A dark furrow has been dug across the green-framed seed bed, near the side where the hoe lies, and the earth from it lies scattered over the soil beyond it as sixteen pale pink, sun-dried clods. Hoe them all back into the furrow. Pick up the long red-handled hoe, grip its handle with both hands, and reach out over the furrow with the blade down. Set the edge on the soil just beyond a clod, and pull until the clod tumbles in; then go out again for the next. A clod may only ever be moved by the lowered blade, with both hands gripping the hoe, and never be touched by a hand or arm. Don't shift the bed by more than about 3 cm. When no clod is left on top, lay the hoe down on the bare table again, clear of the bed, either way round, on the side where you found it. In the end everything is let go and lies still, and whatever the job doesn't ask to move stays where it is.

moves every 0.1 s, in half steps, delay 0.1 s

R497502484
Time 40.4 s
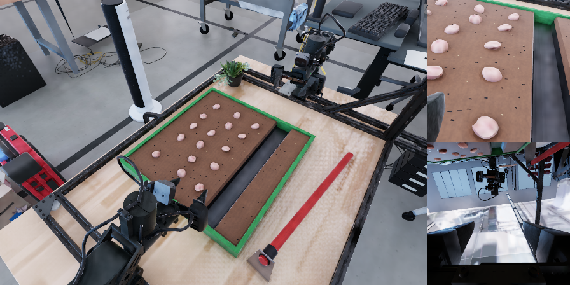C549 R553617395441501420580491441080 L482631327551532580586485451080

R495500470500498497500
R493502434505492488500
R486508408514488477500
R487508394521482463491
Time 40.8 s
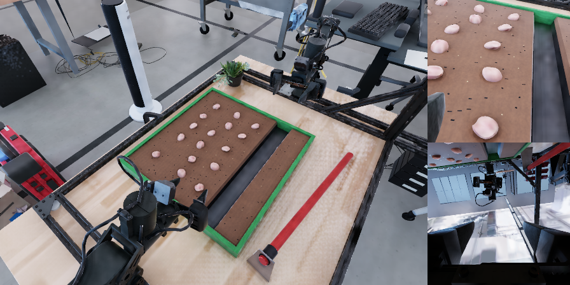C549 R552618387443508418581489443080 L482631327551532580586485451080

R486512398526478456491
R491510407526474451489
R490510416527474452494
R493512422529474451491
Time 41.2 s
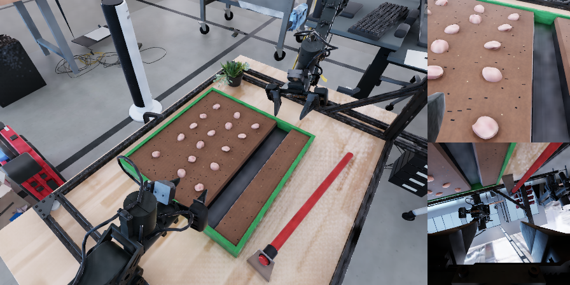C549 R551622367463538415583473452068 L482631327551532580586485451080

R495512425529474451494
R497512426529474451492
R498512428527474452495
R502518424529474451493
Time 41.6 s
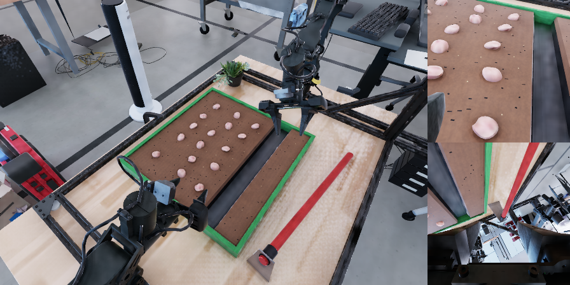C549 R551625353496562422579454459059 L482631327551532580586485451080

R503518421529474451500
R509526407527474452500
R513536399529476454500
R521546399519484467500
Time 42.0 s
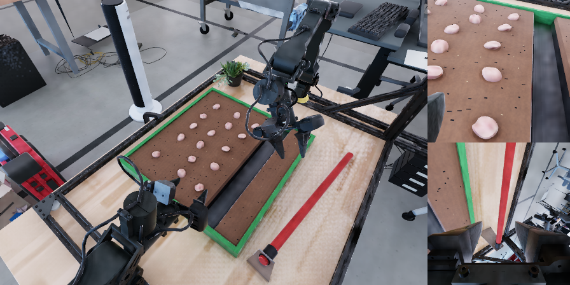C549 R553630336531572438567437461054 L482631327551532580586485451080

R525552407510490481500
R524546434502496493500
R517534461
R508516485
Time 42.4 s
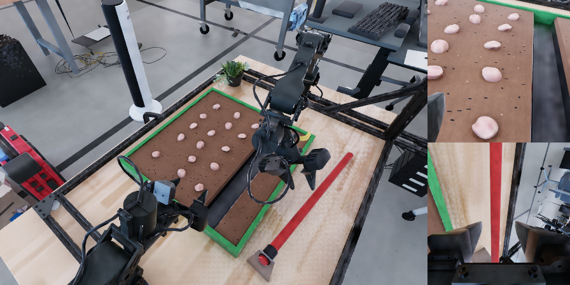C549 R559639321544571445562432460054 L482631327551532580586485451080

R500506494
hold
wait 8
R506514492
R512526484502500499500
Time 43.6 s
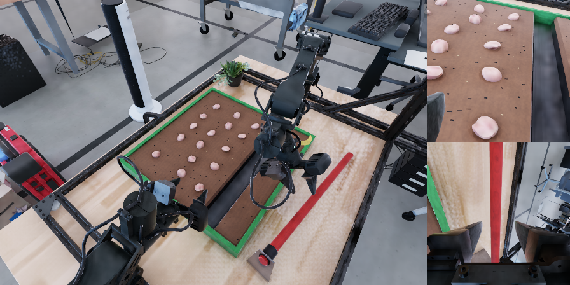C549 R559641320543571445562432460054 L482631327551532580586485451080

R522542473504500499493
R524546466502500499493
R519536473500500500489
R513524481500500500493
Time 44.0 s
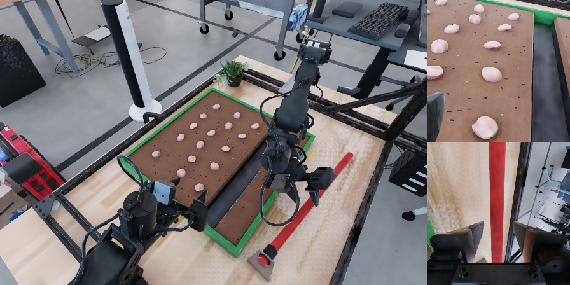C549 R563649315544572446561432459046 L482631327551532580586485451080

R503510492500500500460
R503504497500500500460
R500498500500500500472
R499498498498500501479
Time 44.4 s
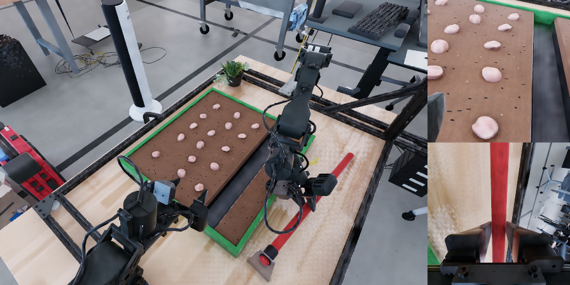C549 R564651313544572446561432459022 L482631327551532580586485451080

R500498500498500501479
R500496500498500501479
R502500499
hold
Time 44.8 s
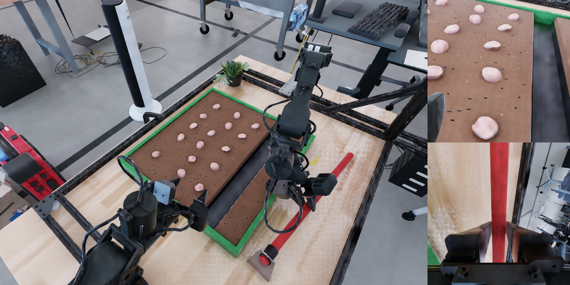C549 R564651313544572446561432459022 L482631327551532580586485451080

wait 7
R500484500 L503484497
R500470500 L505468496
R502438499 L509428492507504508500
R500416500497502500490 L512396489513506512500
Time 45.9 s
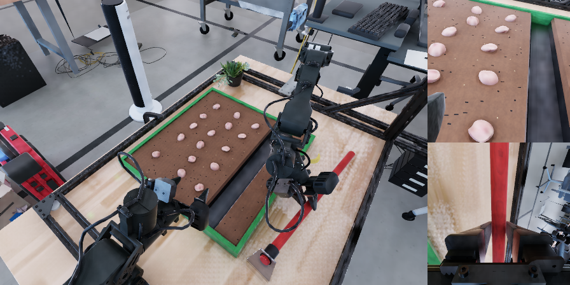C549 R564648313543572446561433459022 L483627326552533579585485450080

R491422502499518498490 L524374482524512524500
R481446503500534497490 L531368478532516533500
R474464501503546492490 L550388469537518539500
R472468501506552489490 L566406466538518541500
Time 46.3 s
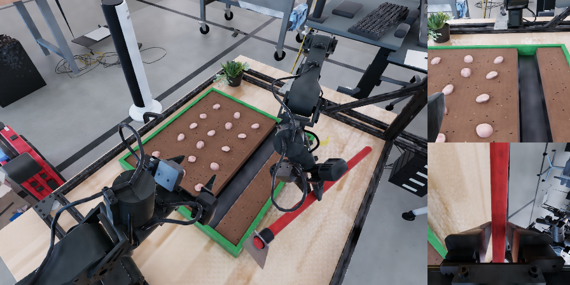C549 R562635313536572440553432450022 L489601322555527579580510441080

R469466501505554485490 L582438460540520542500
R470466502505554482490 L591458458540520542500
R472466501503552479490 L597486456541520544500
R472464501503552479490 L598498457542520543500
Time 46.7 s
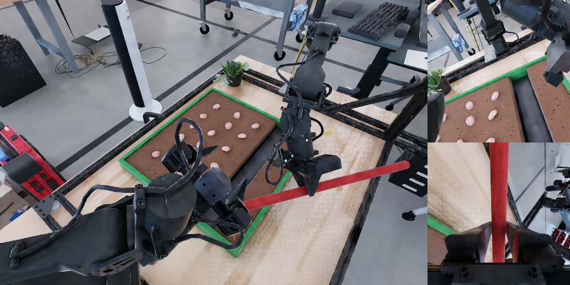C549 R556628312519572433524430432022 L508589313559523578562549439080

R470462502500552479490 L602510456541520544500
R470462502499552477490 L604514455541520544500
R473462502496552477490 L612516452540520542500
R473464502494550478490 L622518452540520540500
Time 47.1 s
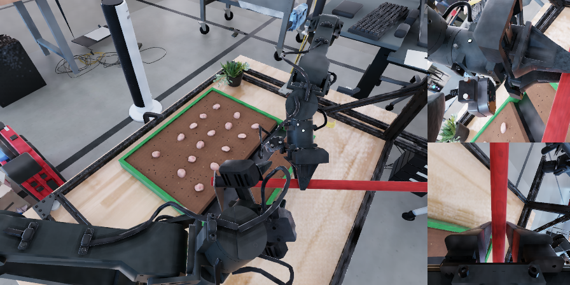C549 R549621312504570429487430430022 L530591303564520574533580450080

R479470503494538484490 L631518465533516532500
R486480502497526487490 L635522478526514527500
R493488501498512494490 L633520503515508514500
R498494501 L630522522508504506500
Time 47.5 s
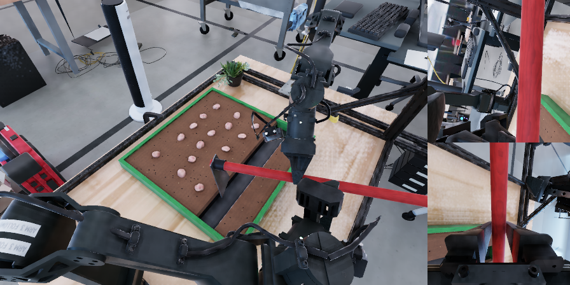C549 R545616311494569428464431437022 L557596296568519571509594467080

R500498500 L602518538501500502484
L576516542500500500484
L551510538500500500490
L536508529
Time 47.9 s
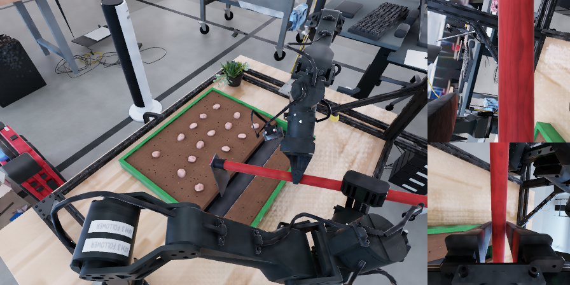C549 R545616311493568427464430438022 L576600304568519571508594468065

L517502517
L507498505
L500500500
hold
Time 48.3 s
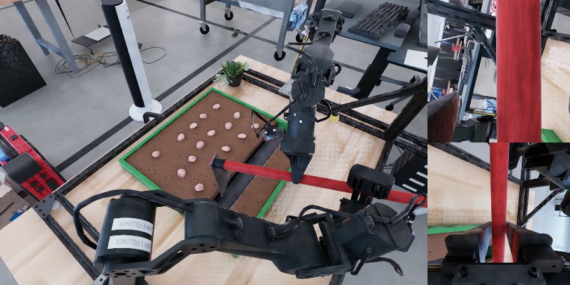C549 R545616311493568427464431438022 L580601306568519571507594468065

hold
hold
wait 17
L500502500500498500479
L500502500499498498479
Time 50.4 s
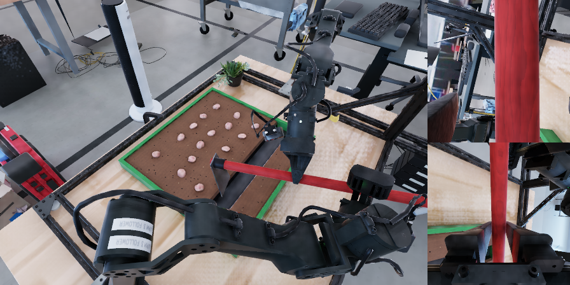C549 R545616311493568427464431438022 L580601306568519571507594468060

L500504500500500500460
L500504500500500500460
L500502500500500500466
L500500500500500500479
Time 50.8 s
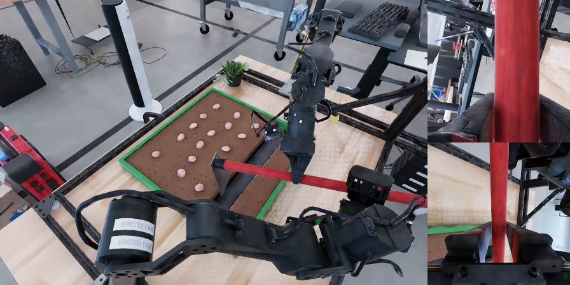C549 R545616311493568427464431438022 L580602306568519571508594468022

L500500500500500500479
L500500500500500500479
R487500506 L485502507
R472498511 L472504511
R434502525 L436508527
R405504537 L405508537
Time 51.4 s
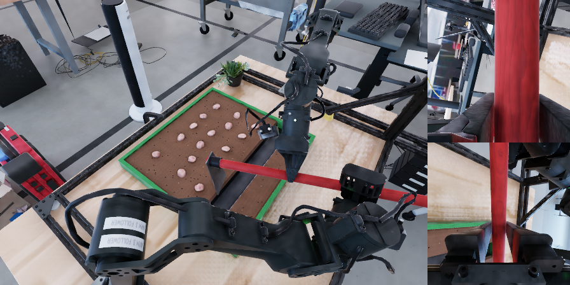C549 R541616313493569427463431438022 L575602308568519571508594468022

R379504547 L381510546
R372502551501500502490 L373512547501502502490
R376502550 L376510547
R385504547 L385508545
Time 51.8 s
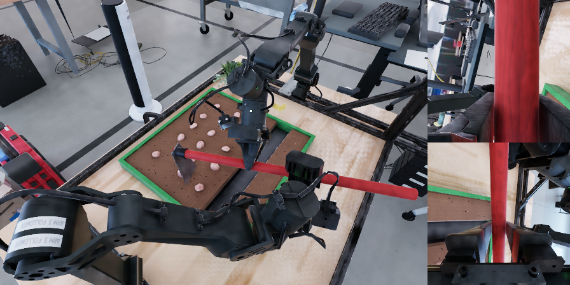C549 R517617322493569428463431438022 L552603317568518571508595468022

R418520531 L420522530
R448532519 L449536518
R487542503 L489544502
R512542495 L512544495
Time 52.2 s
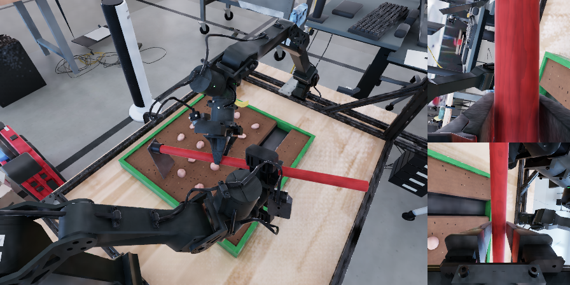C549 R503621328493569428463431438022 L537607323568518571508594468022

R547530481 L547528478
R569510472 L569508472
R589502465 L587496466
R593502464 L593496464
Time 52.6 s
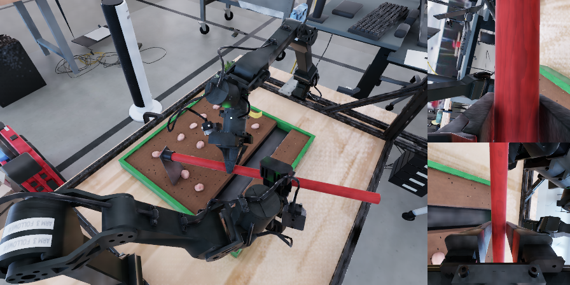C549 R512626324493569428463431438022 L547612319568518571507595468022

R595500463 L596498461
R595504463 L596498461
R595502463 L593496464
R592502462 L592496462
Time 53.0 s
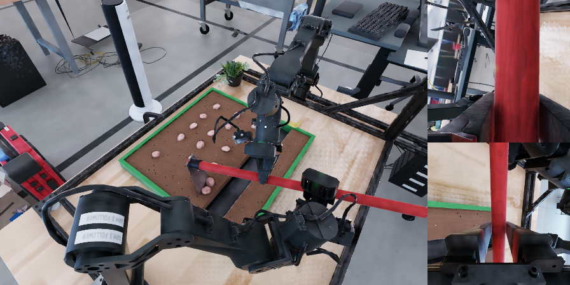C549 R532626316493569428464431438022 L566612311568518571507595469022

R569502472499502498490 L569496472
R545500482 L547496481
R520500493 L522498494
R504500499 L507498499
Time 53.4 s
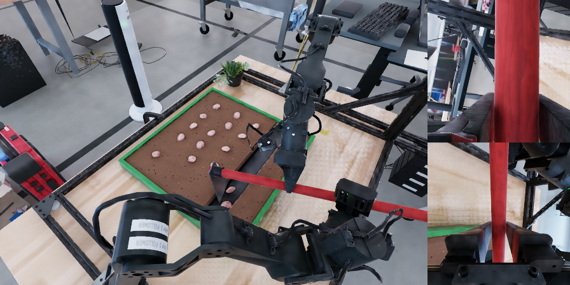C549 R544626311493568427463430438022 L579612306569518570507595468022

hold
hold
hold
hold
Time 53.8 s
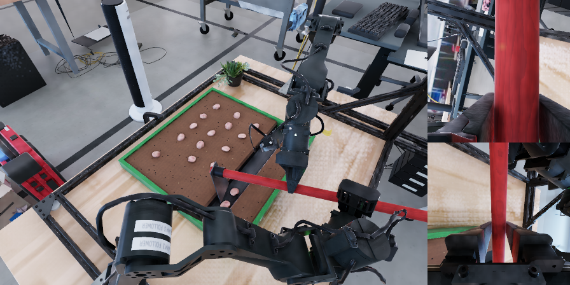C549 R545626311493568427463430438022 L579612306568518571507595469022

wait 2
R498486501 L497486503
R495470507 L495470504
R487458519 L485458516
R478456535500502500490 L475456529500502500490
R454474554500512500490 L452472539502512499490
